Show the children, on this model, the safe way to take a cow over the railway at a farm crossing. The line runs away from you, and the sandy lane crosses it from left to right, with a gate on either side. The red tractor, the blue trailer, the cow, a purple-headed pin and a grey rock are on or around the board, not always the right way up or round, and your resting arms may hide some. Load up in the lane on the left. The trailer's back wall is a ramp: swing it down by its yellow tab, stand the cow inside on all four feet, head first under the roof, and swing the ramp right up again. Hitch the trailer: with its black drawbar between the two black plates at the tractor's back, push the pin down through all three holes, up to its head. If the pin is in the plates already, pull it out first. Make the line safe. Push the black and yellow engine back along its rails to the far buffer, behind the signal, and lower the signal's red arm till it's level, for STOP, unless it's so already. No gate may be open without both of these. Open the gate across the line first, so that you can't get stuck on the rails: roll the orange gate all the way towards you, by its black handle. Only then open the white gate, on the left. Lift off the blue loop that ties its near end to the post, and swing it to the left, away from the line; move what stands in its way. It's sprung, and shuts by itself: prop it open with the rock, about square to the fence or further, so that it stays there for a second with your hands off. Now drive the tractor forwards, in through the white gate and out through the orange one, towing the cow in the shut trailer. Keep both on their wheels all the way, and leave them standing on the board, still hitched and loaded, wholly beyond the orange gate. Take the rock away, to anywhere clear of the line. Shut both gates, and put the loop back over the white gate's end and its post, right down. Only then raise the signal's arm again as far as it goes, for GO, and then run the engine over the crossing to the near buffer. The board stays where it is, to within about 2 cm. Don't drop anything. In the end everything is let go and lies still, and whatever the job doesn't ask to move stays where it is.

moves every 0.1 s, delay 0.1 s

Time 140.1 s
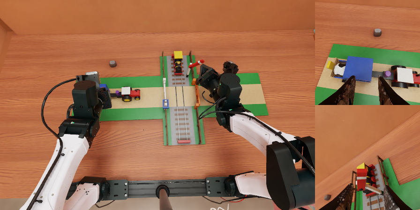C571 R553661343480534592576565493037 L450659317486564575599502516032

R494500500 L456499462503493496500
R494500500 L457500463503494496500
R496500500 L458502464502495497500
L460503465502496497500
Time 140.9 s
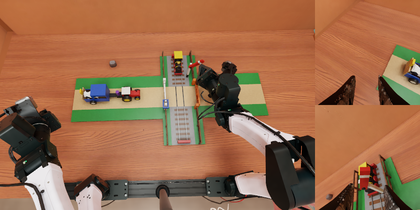C571 R551661342479534592575566493037 L404651289455558568585504553032

L517507505503510495500
L516507505502508495500
L515508504502507495500
L514508503502506495500
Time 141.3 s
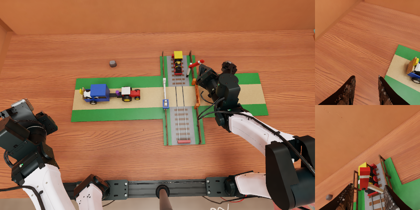C571 R551661342479533592575566493037 L404651289457557569586504551032

L514507503502506495500
L514507503502505495500
L513507503502505495500
L513507503502505495500
L513507503502505495500
L513507503502505495500
L513507503502505495500
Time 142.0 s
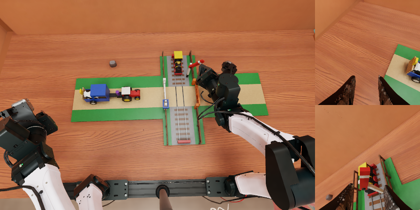C571 R551661342479533592575566493037 L404651289457557570587504550032

L512507502502504496500
L510507501501503497500
L507505500501502497500
L505503500
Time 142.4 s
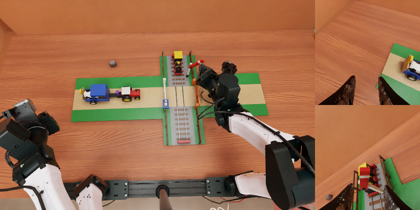C571 R551661342479533592575566493037 L406652289461558572588501547032

L505503500
L504503500
L503503499
L503503499
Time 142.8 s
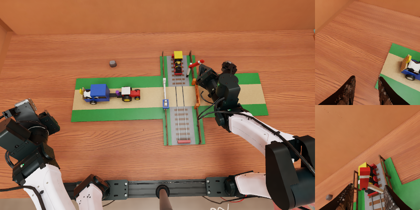C571 R551661342479533592575566493037 L406652290462558572589500546032

L503503499
L503503499
L503503499
L503503499
R498502506500501501500 L503503499
R496504511 L503503499
R495506516499502501500 L503503499
R496507517 L503503499
R497506516 L502503499
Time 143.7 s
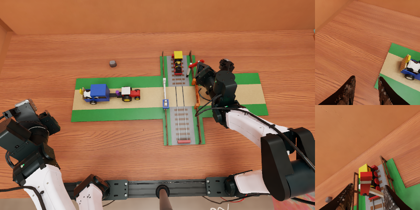C571 R549662346479534592574567492037 L407652290462558573589500546032

R498505513 L501502500
R499505510
R500503508
R500503505
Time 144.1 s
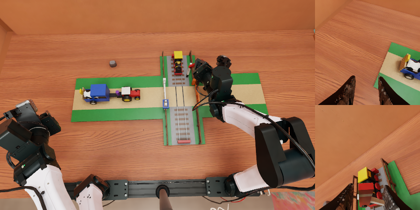C571 R548664351480534592574567492037 L407653289463558572589499546032

R501501503
hold
hold
R501502500500500501474
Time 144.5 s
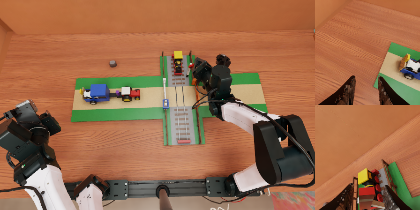C571 R548664352480533592574567492037 L407653289463558573589499546032

R502502500500500501474
R501503499499500500488
R503504499499501499494
R503504499499501498494
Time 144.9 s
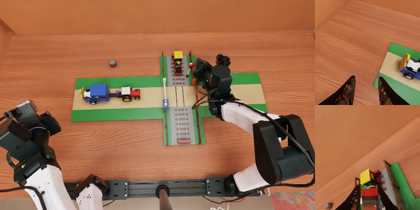C571 R548663352479532592572569493017 L407653289463558573589499546032

R503505499499501498494
R509515495496500509504
R515526491494500519500
R515531490493500533500
R515534489491499542500
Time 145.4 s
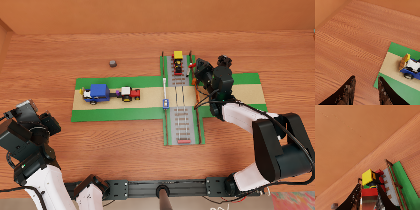C571 R548664352475528593564577494017 L407653289463558573589499546032

R513536489490499547500
R511537489489499549500
R509536489487499546500
R508534489487499541500
